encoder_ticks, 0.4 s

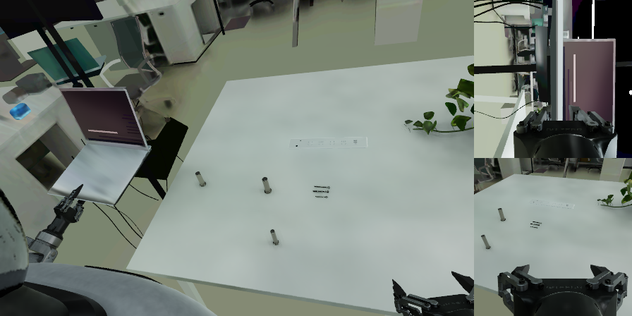R joints -121 72 71 136 21 -32 -38, 304 -328 193, 79 25 -56, 29 -96 -1, 102. L joints 60 -34 0 -22 -135 41 68, 493 702 157, 99 -9 14, -14 -1 99, 31. Camera 0 -205 801, 67 36 -65, 26 -93 -25
676,2870,2856,3591,2283,1686,1614,102,2733,1658,2048,1802,514,2518,2825,31

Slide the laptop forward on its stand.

676,2870,2856,3591,2283,1686,1614,102,2744,1661,2050,1789,500,2511,2820,0
